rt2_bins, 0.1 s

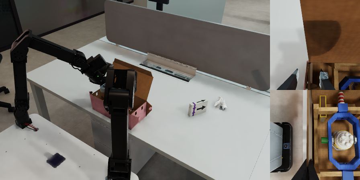R 274 -42 91, 3 58 -81, 100 -3 1, 3. L 382 104 100, 58 -2 -82, -3 -100 0, 31. Camera -411 -663 833, 67 48 -57, 58 -81 0

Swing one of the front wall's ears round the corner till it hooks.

0 128 128 128 128 128 128 255 123 128 131 126 136 137 147
